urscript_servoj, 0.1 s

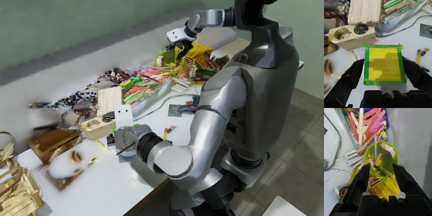R joints -85 -55 66 2 25 51 42, 383 -110 144, 46 22 -86, 88 -19 43, 49. L joints 24 66 17 -18 -44 29 -32, 228 254 58, 60 -37 -71, -51 -86 2, 81. Camera -208 511 608, 55 -51 -67, -68 -73 0
servoj([-1.4768, -0.9652, 1.1575, 0.0279, 0.4399, 0.8930, 0.7346]) # right
rq_move(101) # right
servoj([0.4125, 1.1528, 0.2980, -0.3120, -0.7740, 0.5111, -0.5581]) # left
rq_move(3) # left

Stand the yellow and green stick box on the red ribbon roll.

servoj([0.4180, 1.1596, 0.2996, -0.3018, -0.7651, 0.5112, -0.5629]) # left
rq_move(0) # left
